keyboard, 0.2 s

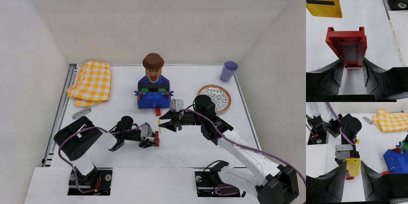R 23 693 331, -98 18 10, 9 -5 99, 30. L -1 888 318, 96 27 -3, -4 1 -100, 40. Camera 935, -2 85 53, 100 2 0

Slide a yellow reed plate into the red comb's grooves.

R> f1 x30 L> x40
